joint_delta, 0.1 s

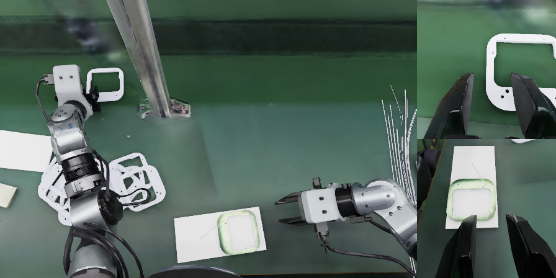R joints -92 -101 110 -12 55 -29 63, 175 -146 111, -14 77 -63, 99 15 -3, 25. L joints -66 22 34 45 24 46 -23, 445 287 18, 75 8 -66, 11 -99 0, 34. Camera 151 13 700, 26 -3 -97, 3 -100 3

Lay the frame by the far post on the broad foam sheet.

R500500500500500500500501 L499504505529496476507499
